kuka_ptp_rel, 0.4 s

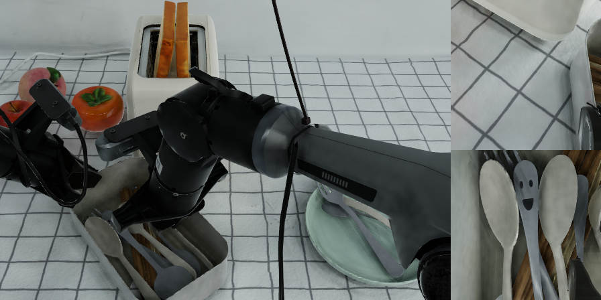R joints 44 135 -116 1 54 9, 388 96 46, 21 24 -95, 62 -78 -6, 16. L joints 3 115 -69 -65 39 104, 452 199 56, 41 -53 -74, -79 -62 1, 2. Camera 12 30 520, 73 -2 -68, -1 -100 2

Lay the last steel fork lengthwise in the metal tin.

R: PTP_REL {A1 0.02, A2 -2.54, A3 0.20, A4 0.02, A5 1.02, A6 -0.12}
R: GRIP(16.5)
L: GRIP(0.0)
